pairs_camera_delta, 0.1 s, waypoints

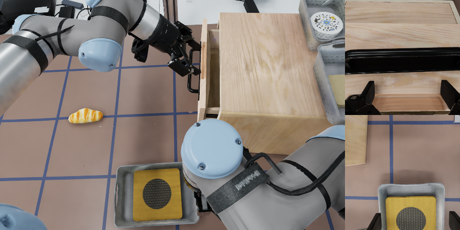R 66 170 557, 5 42 90, 6 90 -43, 88. L 78 -157 642, 74 33 58, 8 -91 41, 88. Camera 807, -5 -42 -91

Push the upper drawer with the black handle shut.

R: position x=+0 y=+0 z=-1 rotation rx=+0.0 ry=-0.4 rz=+0.1 | L: position x=+13 y=+1 z=-1 rotation rx=+0.0 ry=-0.5 rz=+0.5 grip=+1
